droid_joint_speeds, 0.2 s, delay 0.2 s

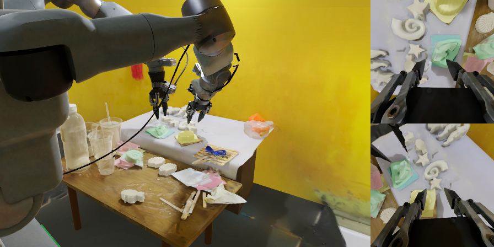R joints 34 78 -96 53 84 -26 -37, 667 45 111, 18 47 -86, 94 -35 0, 46. L joints -51 -75 125 -61 -76 21 54, 611 180 118, 1 -10 -99, -98 -21 1, 52. Camera -167 -687 540, 68 63 -37, 68 -73 1

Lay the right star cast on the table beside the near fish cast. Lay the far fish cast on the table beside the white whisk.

[0.00, -0.01, 0.01, 0.01, 0.00, 0.00, 0.00, 0.55, 0.17, 0.03, -0.18, 0.34, 0.28, -0.05, 0.21, 0.48]
